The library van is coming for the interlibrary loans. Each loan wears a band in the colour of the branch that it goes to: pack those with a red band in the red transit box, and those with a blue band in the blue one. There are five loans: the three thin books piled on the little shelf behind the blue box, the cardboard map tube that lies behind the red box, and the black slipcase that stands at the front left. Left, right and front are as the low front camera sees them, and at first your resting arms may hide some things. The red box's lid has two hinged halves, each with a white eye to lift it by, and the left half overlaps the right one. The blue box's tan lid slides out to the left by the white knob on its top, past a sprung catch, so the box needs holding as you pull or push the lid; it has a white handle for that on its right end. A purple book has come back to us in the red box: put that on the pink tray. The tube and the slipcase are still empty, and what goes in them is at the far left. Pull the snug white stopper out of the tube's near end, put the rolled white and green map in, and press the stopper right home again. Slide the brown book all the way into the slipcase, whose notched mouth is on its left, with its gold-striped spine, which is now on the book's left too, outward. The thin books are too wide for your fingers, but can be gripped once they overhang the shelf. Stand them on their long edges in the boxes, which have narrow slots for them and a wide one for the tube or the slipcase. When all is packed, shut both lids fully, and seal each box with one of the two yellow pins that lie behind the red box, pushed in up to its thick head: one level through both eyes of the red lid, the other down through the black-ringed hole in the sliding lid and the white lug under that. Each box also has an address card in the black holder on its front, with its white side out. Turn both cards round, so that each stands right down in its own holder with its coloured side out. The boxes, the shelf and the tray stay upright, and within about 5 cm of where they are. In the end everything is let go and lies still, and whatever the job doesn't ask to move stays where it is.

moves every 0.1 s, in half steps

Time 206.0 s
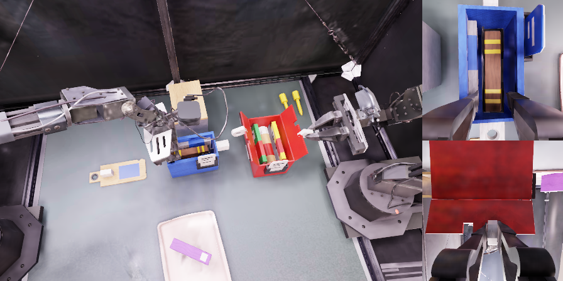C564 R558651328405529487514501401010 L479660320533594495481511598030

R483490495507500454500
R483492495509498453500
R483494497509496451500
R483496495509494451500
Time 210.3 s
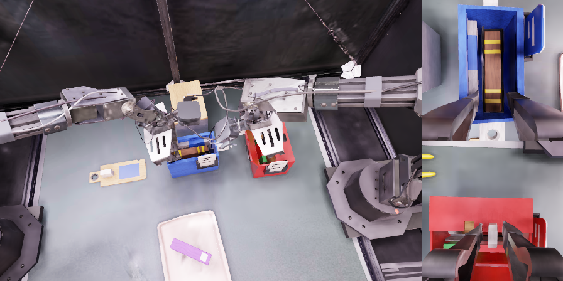C564 R542653325537593506515500401022 L479660320533594495481511598030

R504500501
hold
R502460502 L484458501
R498418500 L470410504
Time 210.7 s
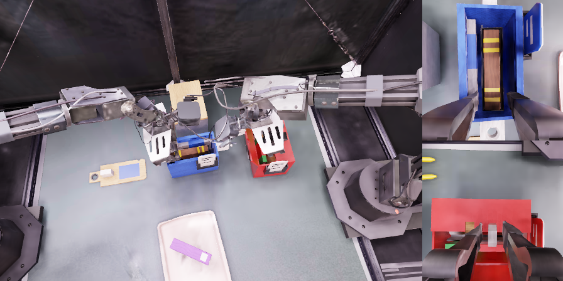C564 R542649325538592505514500401022 L477658319532595494482512598031

R473424505 L450398506502500498500
R447454511 L439404512507498493500
R435478513 L430424516507496493500
R429490510 L415462513507494493500
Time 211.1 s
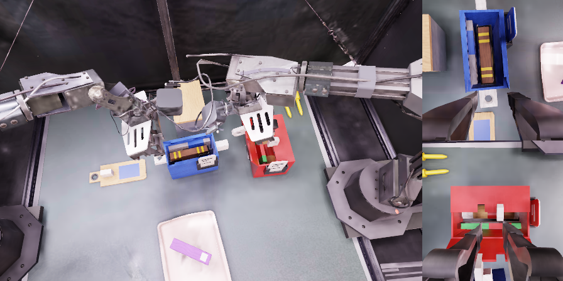C564 R533640327537593505513500401022 L470644317535594495484511598032

R426498509 L405488507508494490500
R424502509 L403502503508494490500
R450502506 L428504508507494493500
R462520503 L428506506507494493500
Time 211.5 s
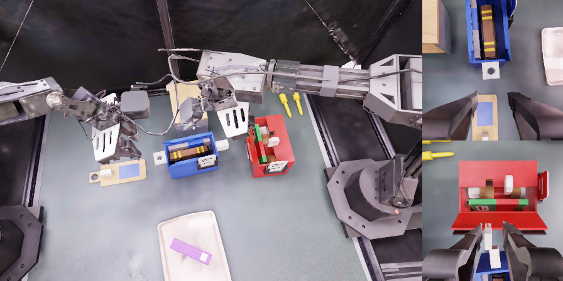C564 R522640329538592505513500401022 L457643316540592499484508598032

R464534503 L419510502507496493500
R462546503 L409510502508494490500
R472532502 L428510506505492495500
R484516499 L429514504505492495500
